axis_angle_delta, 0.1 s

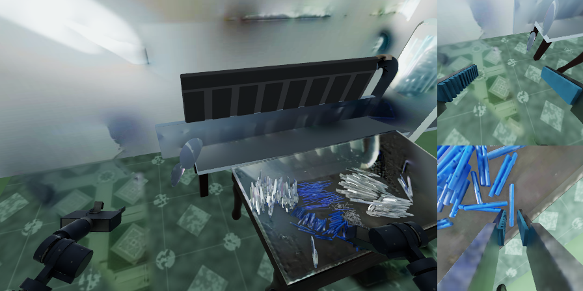R 472 -563 18, 27 -12 -96, -41 -91 0, 16. L 577 411 92, 74 0 -67, -1 -100 0, 92. Base. Camera 150 1 846, 73 -1 -68, 0 -100 2

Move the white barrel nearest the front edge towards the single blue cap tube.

right position: -0.2 0.0 1.9; rotation: 0.18 0.88 0.45 0.1; gripper: 2.0
left rotation: -0.29 -0.91 0.31 0.1; gripper: 9.2
base: 0.0 0.0 0.0
